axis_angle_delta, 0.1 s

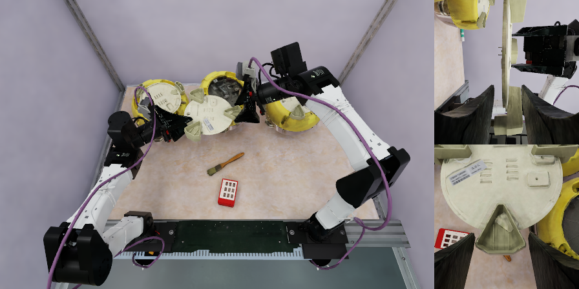R 313 -22 325, 4 90 -44, 100 -5 0, 60. L 286 132 310, 58 -81 -4, 2 -4 100, 30. Camera -109 19 852, 50 3 -87, 1 -100 -4

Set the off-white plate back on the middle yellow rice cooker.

right gripper: 1.9
left position: -1.1 1.4 -0.1; rotation: 0.19 0.76 -0.62 0.3; gripper: 3.0
